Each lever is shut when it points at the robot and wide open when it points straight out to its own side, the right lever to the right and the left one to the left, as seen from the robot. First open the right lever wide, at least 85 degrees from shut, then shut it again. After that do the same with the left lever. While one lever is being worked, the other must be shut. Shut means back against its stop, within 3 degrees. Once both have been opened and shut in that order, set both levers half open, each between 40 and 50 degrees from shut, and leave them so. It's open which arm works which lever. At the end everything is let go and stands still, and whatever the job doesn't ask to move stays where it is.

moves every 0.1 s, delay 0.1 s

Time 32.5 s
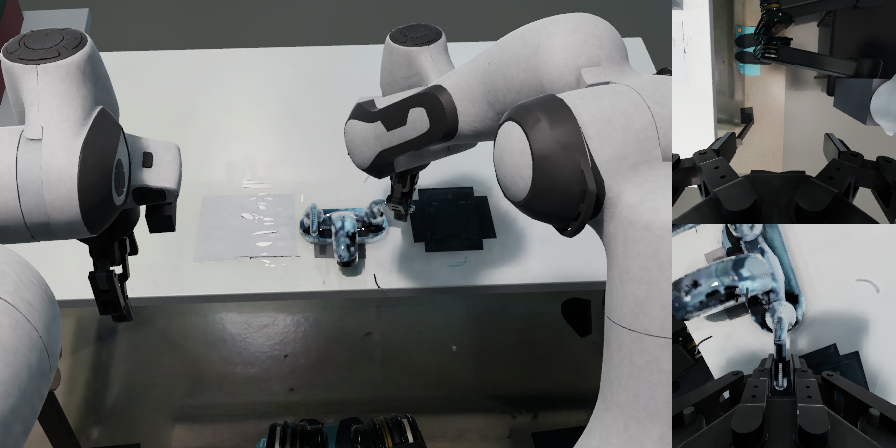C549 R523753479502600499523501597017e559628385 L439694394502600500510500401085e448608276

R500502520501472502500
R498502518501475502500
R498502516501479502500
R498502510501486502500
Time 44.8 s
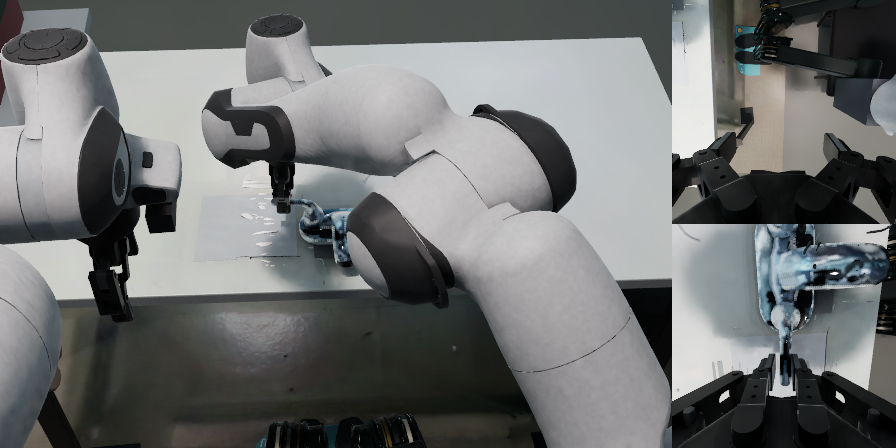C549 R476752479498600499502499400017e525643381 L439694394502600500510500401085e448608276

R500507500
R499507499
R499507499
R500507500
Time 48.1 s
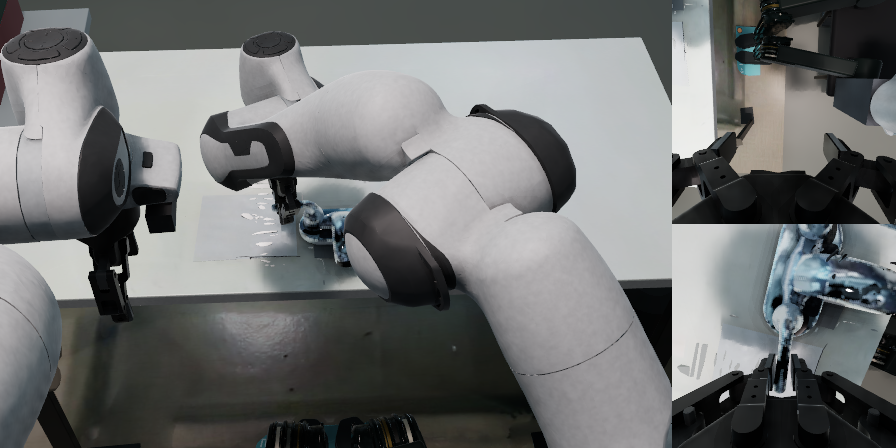C549 R477755475501600503542502409017e526640379 L439694394502600500510500401085e448608276

R514495476497469501500
R516495477496469501500
R518495478497469501500
R519495480497469501500
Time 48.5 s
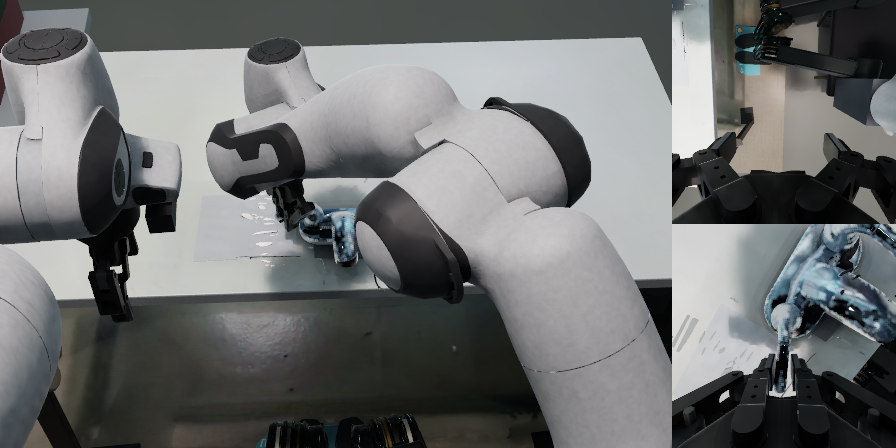C549 R478755472501600502564501423017e528637378 L439694394502600500510500401085e448608276

R521495482497469500500
R522494483497469500500
R522494485498469500500
R522494487498469501500
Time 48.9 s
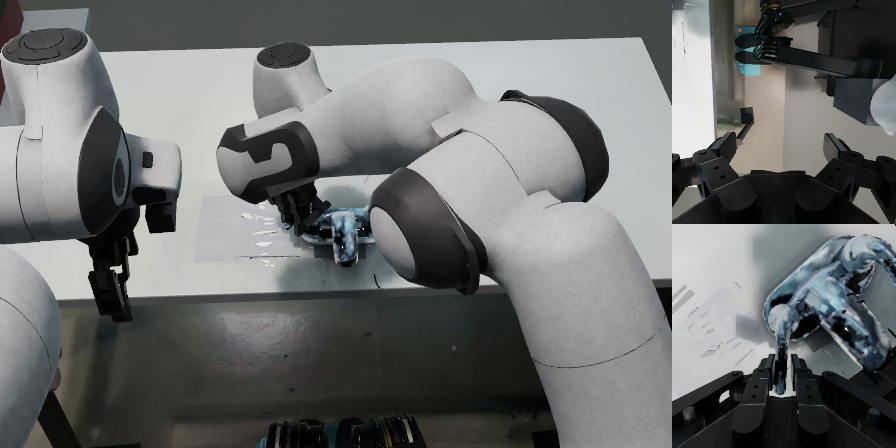C549 R482755470501600501585500448017e532634378 L439694394502600500510500401085e448608276

R523494488498469501500
R524494490498470500500
R524494492499470500500
R523494494499469500500
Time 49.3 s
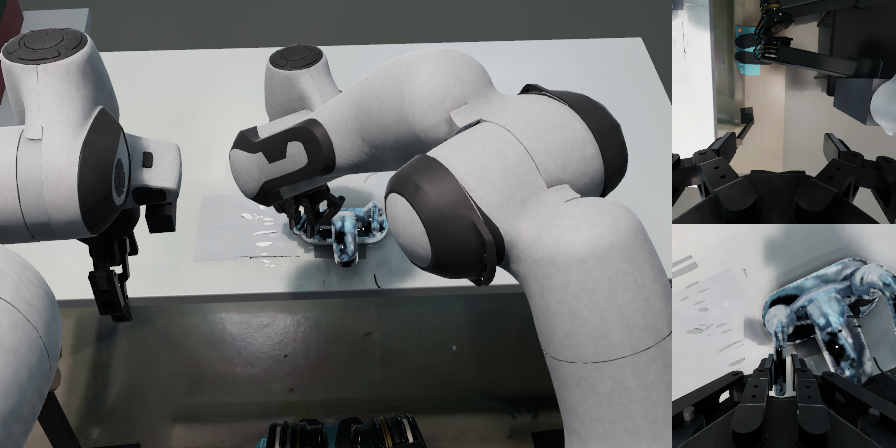C549 R485755469500600500596500471017e535632379 L439694394502600500510500401085e448608276

R524494495499469500500
R524494497499469500500
R523494498499476501500
R521494499499483501500
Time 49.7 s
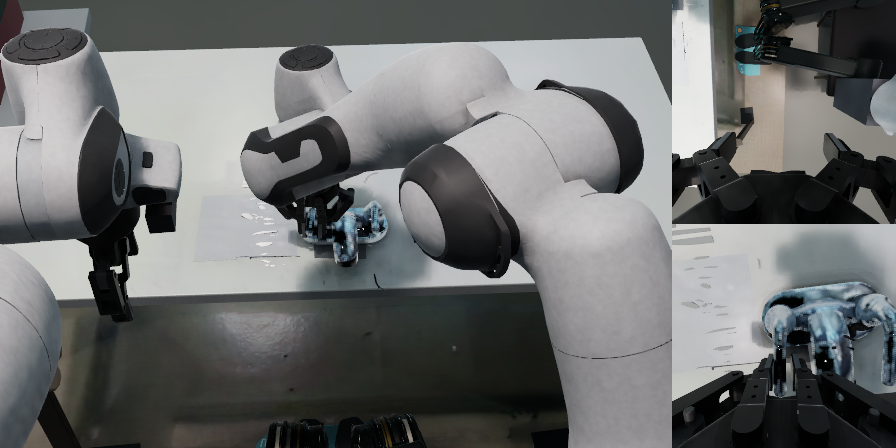C549 R488755469500600500600500499017e537631380 L439694394502600500510500401085e448608276

R518494499500489500500
R516494499500493500500
R513494498500496499500
R510494497500497499500
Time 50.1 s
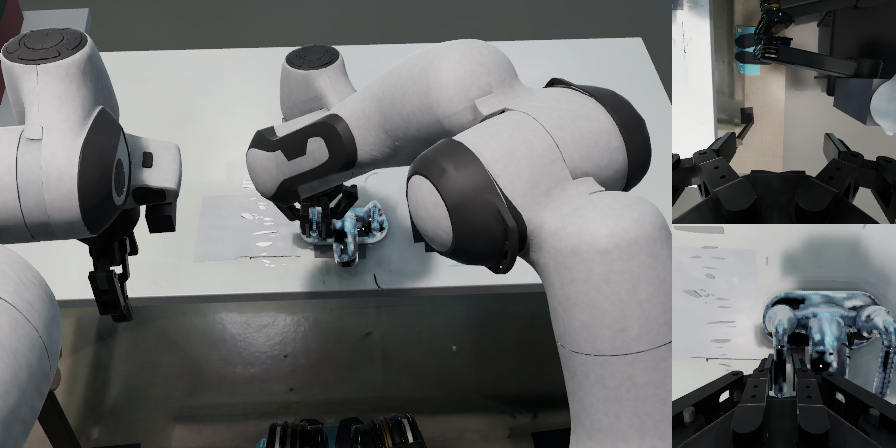C549 R489755469500600500600500506017e539631380 L439694394502600500510500401085e448608276

R507494496500497500500
R504494496
R501494495
R501494495
R501494495
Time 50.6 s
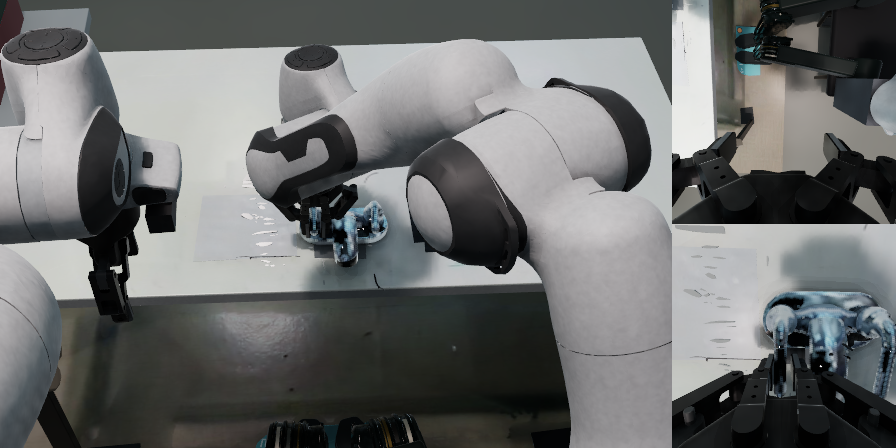C549 R489755469500600500600500507017e539631380 L439694394502600500510500401085e448608276

R501494495
R501494495
R501494495
R501495495
R502496496
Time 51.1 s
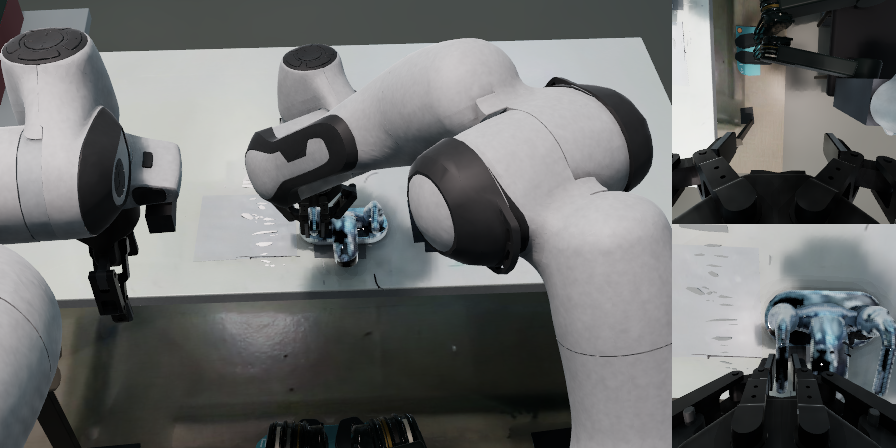C549 R488753468500600500600500508017e539630379 L439694394502600500510500401085e448608276

R502498498
R502500499
hold
R501502500
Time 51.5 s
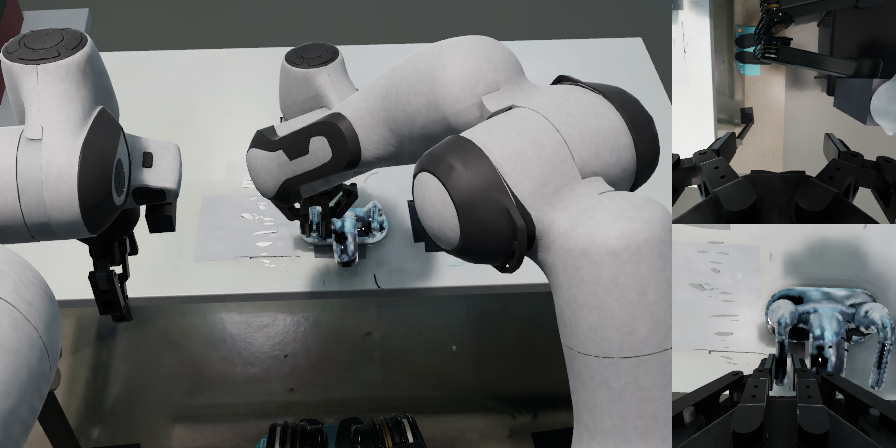C549 R489753467500600500600500508017e540629379 L439694394502600500510500401085e448608276

R501502501
R501502501
R501502501
R501502501
R501502501
R501502501
R501502501
R494501501499508499500
R487501501499517499500
R482501503499525499500
R476501506499528499500
R474501509499530500500
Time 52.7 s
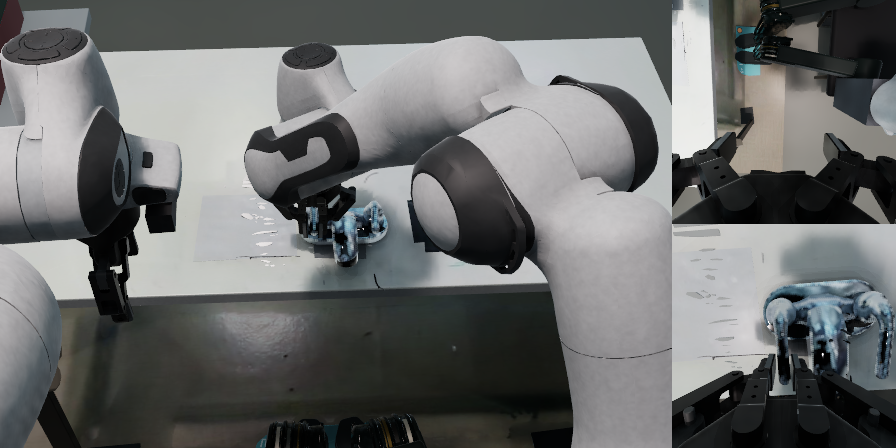C549 R487753467500600500600500491017e539629379 L439694394502600500510500401085e448608276

R473502512499531500500
R472502515500531500500
R473502518500531500500
R474502521501531500500
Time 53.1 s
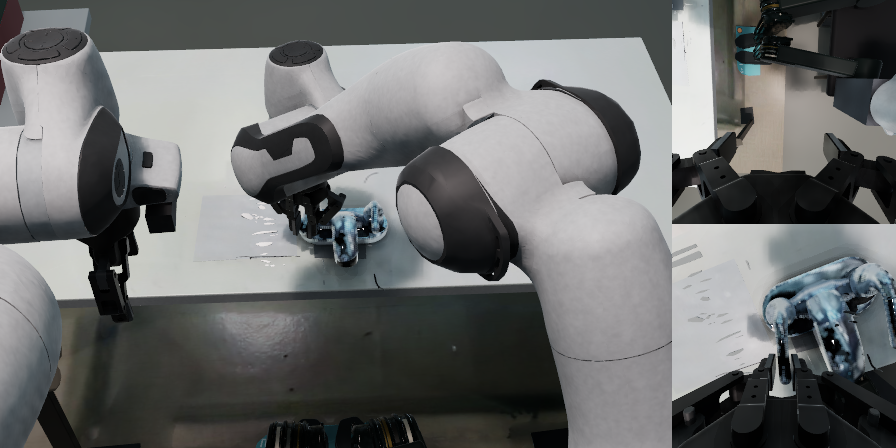C549 R483753467500600499593499463017e535632379 L439694394502600500510500401085e448608276

R476502523501530500500
R480501521501523500500
R483501519501520500500
R485501516501520500500
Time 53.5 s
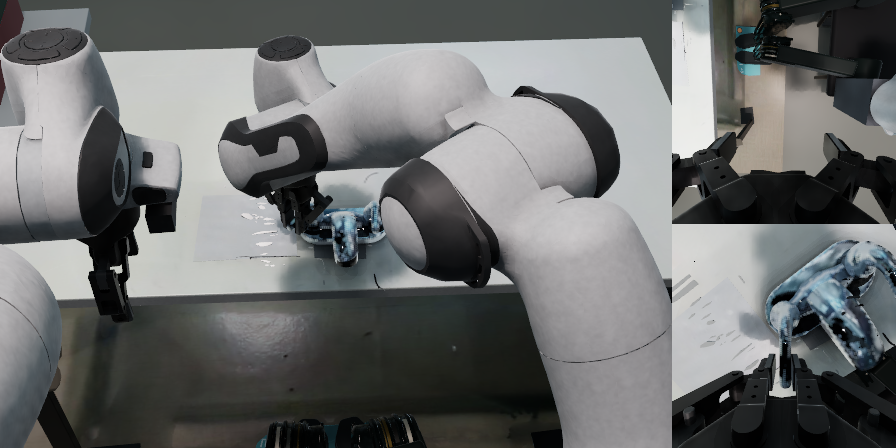C549 R480753470500600499582499442017e533634379 L439694394502600500510500401085e448608276

R487501513501515500500
R487501512501510500500
R490501508501506500500
R492501505500503500500
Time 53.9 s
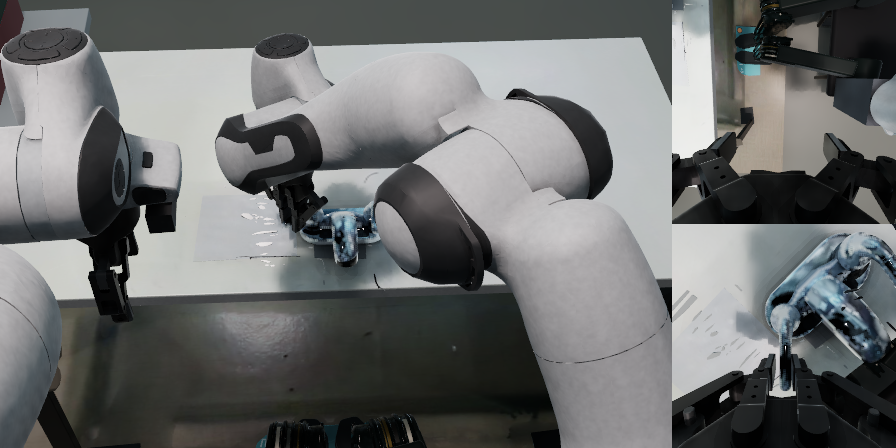C549 R480753471500600499575499434017e532635380 L439694394502600500510500401085e448608276

R494501502
R496501500
R498501497500501500500
R497501497
R496500497
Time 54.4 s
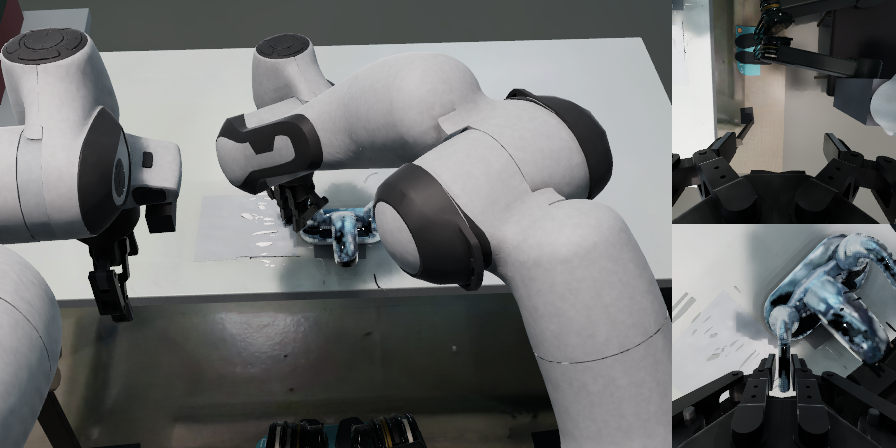C549 R481754471501600499575499434017e532635379 L439694394502600500510500401085e448608276

R495499498
R494498499
R494498499
R495498499
R495498499
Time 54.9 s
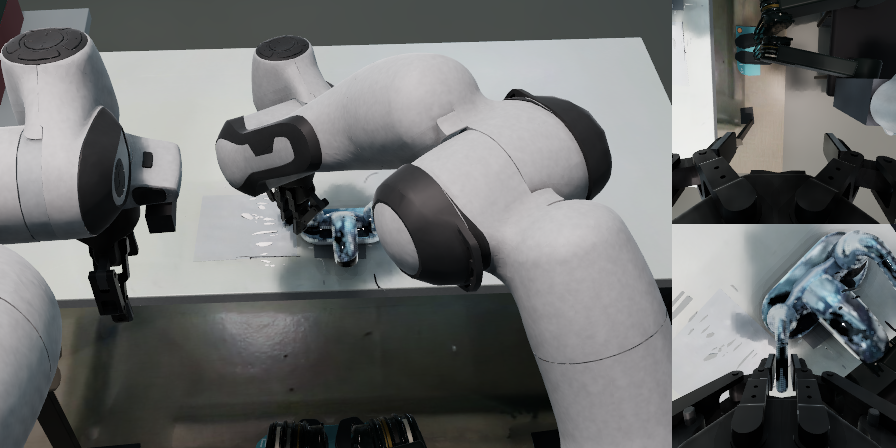C549 R480754471501600499575499434017e531635379 L439694394502600500510500401085e448608276

R496498500
R496498500
R496498500
R496498500
R495498499
R496498499
R497498500
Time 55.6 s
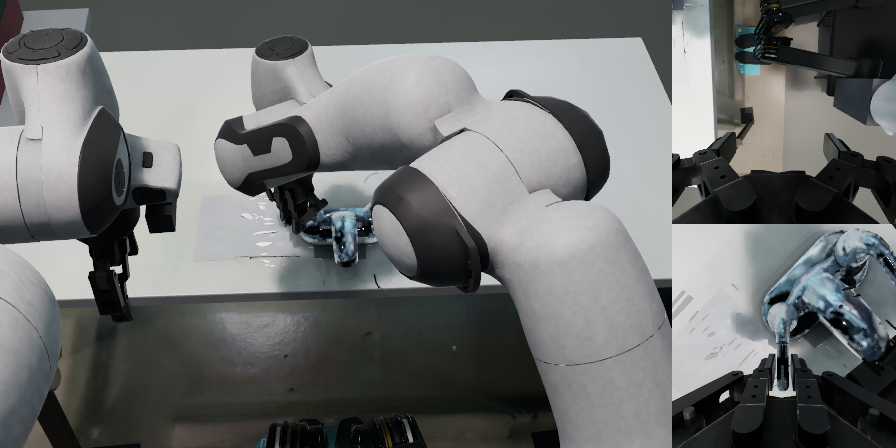C549 R480754470501600499575499434017e531635379 L439694394502600500510500401085e448608276

R498499500
hold
hold
R499499501
R498499500
R499499500
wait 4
R499487500500500501526
R499476500500500501526
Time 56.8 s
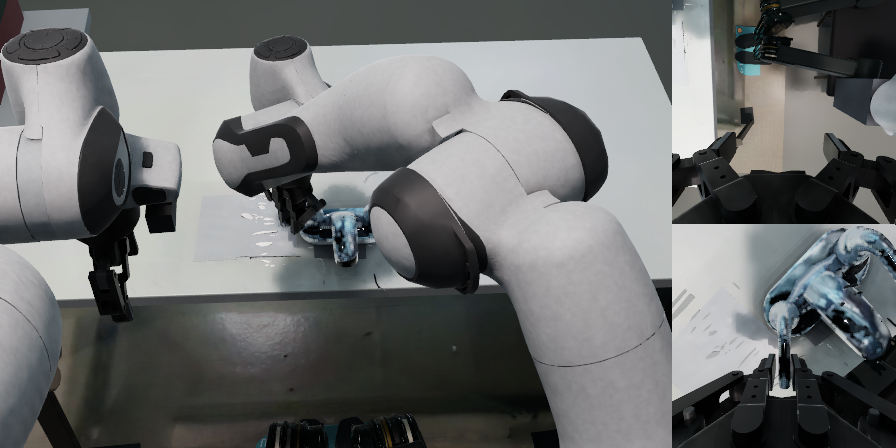C549 R479753471500600499575499433021e531635378 L439694394502600500510500401085e448608276

R502467500500495500522
R505462498500491500513
R521468494499484499493
R536476492498479498489
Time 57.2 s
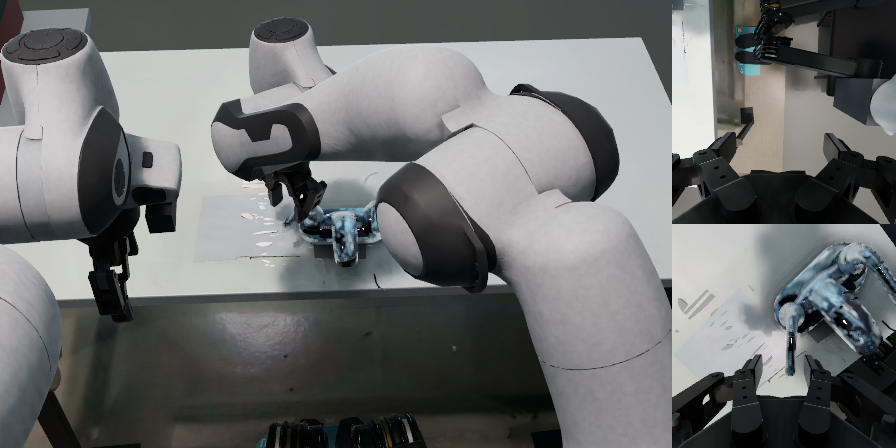C549 R479743472498600502579502439039e533631377 L439694394502600500510500401085e448608276

R535487491498483498493
R542494491498484498500
R545498491498484498500
R547499491499482498500
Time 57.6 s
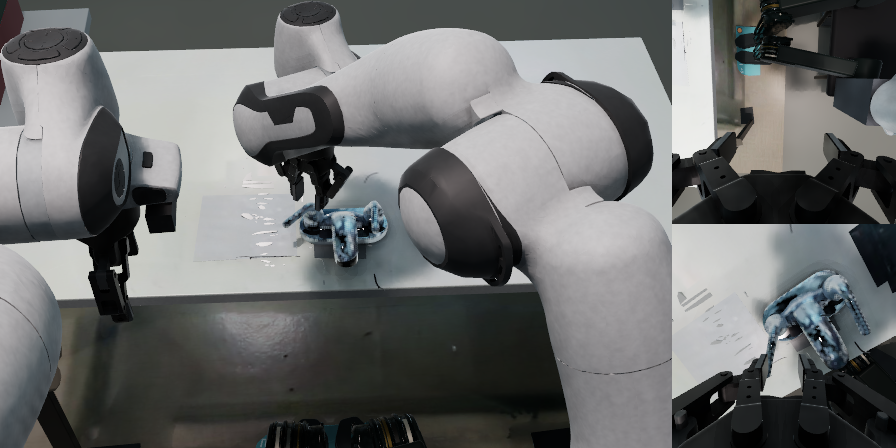C549 R490740471499600500589501454032e538626375 L439694394502600500510500401085e448608276

R549500492500481499500
R550502492500480499500
R545502491500481499500
R540506492501478499500
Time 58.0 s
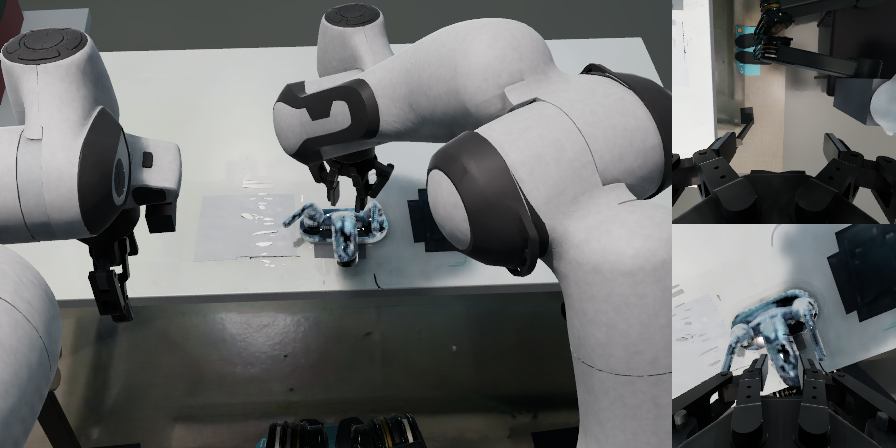C549 R505741471500600499596500470032e544622374 L439694394502600500510500401085e448608276

R535510492501476499500
R523515493501473500500
R512519495500472500500
R504520497500480500500
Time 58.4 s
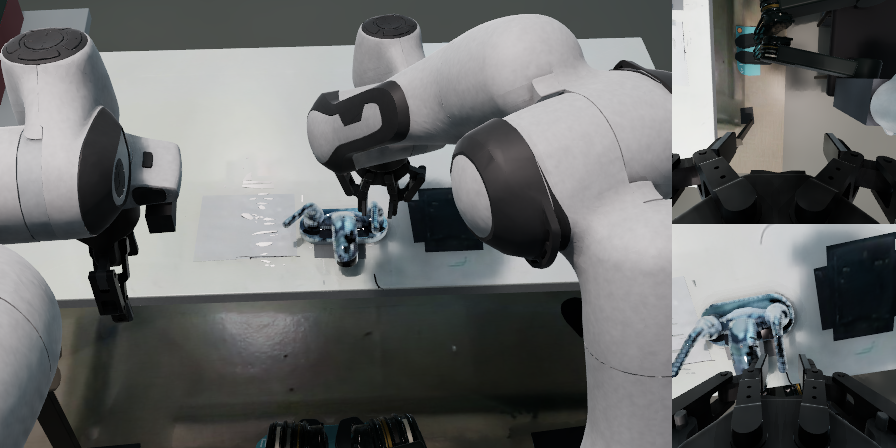C549 R514745469499600499600501495032e547621374 L439694394502600500510500401085e448608276

R500521499500488499500
R499520502501494499500
R499519504501496499500
R500517504500494499486
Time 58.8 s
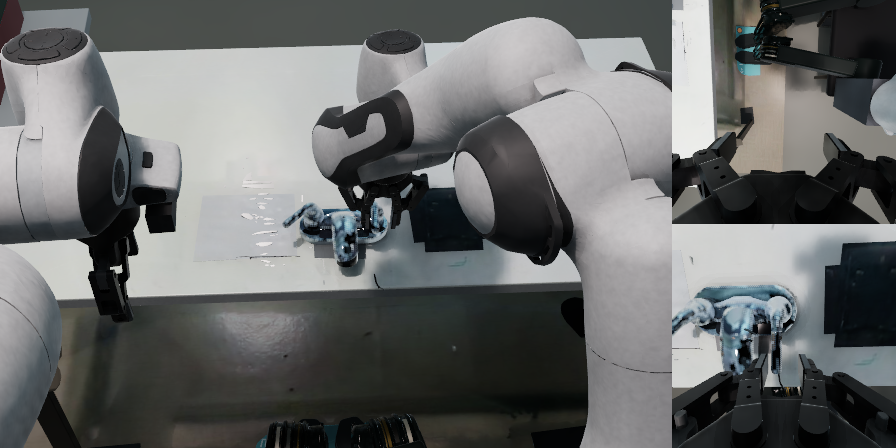C549 R514749468499600499600501503032e548621375 L439694394502600500510500401085e448608276

R502515505500492499486
R505511506500486499489
R509509508500480499500
R514508509500477499500
